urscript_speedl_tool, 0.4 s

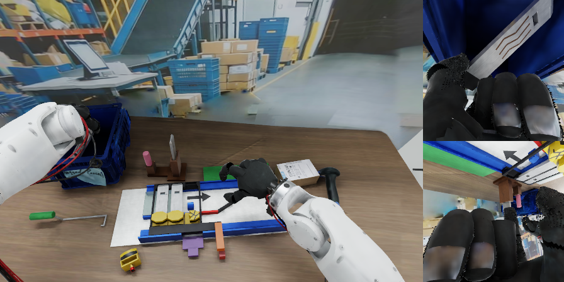R 38 539 354, -74 67 3, 18 24 -95, 35, tips -19 -118 192, -14 -170 192, -19 -128 102, 4 -122 105, 16 -120 95. L -404 519 574, 30 88 37, -79 1 61, 34, tips -21 111 195, -23 162 198, -21 118 118, -1 113 120, 10 115 110. Camera 684, 0 71 70, 100 1 0

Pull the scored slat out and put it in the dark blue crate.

speedl(in_tool([0.000, 0.000, 0.000, 0.00, 0.00, 0.00]), a=5) # right
rq_move(153) # right
set_thumb([0.000, 0.000, 0.000]) # right
set_index([0.000, 0.000, 0.000]) # right
set_middle([0.000, 0.000, 0.000]) # right
set_ring([0.000, 0.000, 0.000]) # right
set_little([0.000, 0.000, 0.000]) # right
speedl(in_tool([0.001, -0.001, 0.001, 0.00, 0.00, 0.00]), a=5) # left
rq_move(197) # left
set_thumb([0.000, 0.000, 0.000]) # left
set_index([0.000, 0.000, 0.000]) # left
set_middle([0.000, 0.000, 0.000]) # left
set_ring([0.000, 0.000, 0.000]) # left
set_little([0.000, 0.000, 0.000]) # left
